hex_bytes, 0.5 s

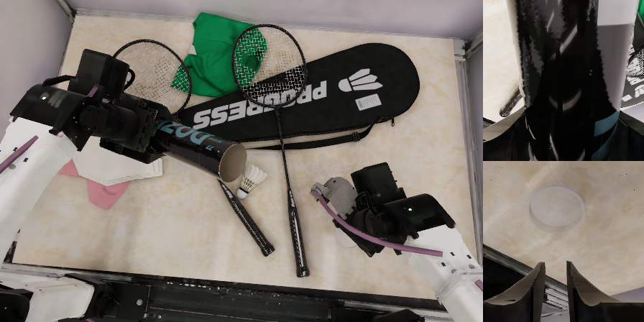R 264 700 8, 0 100 -1, 71 1 70, 20. L -163 601 213, 20 95 24, 31 -29 90, 62. Camera 776, -1 97 26, 100 1 0

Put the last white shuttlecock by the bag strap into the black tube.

8BA7E098C800800800C49800800800800800800C3D
